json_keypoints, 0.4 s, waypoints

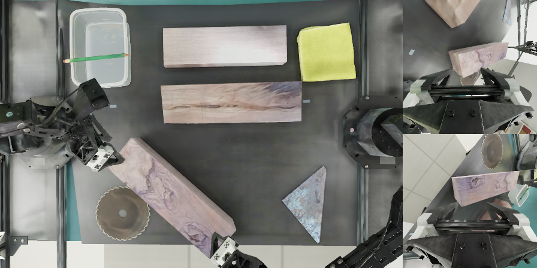R -266 -33 162, 25 44 -86, 62 61 49, 78. L -37 235 157, -31 -50 -81, -60 -56 57, 77. Camera 0 13 857, -1 2 -100, 0 -100 -2
{"right": {"points": [-296.2, -85.6, 265.0, -296.5, -62.7, 137.4, -235.6, -2.9, 185.7]}, "left": {"points": [0.4, 294.7, 254.2, -66.0, 207.5, 185.1, -7.5, 261.8, 129.2]}}

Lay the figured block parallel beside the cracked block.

{"right": {"points": [-334.7, -83.5, 218.7, -315.1, -63.3, 92.2, -262.2, -2.6, 148.1]}, "left": {"points": [-13.6, 282.6, 222.5, -85.7, 200.9, 152.5, -33.1, 260.7, 96.4]}}
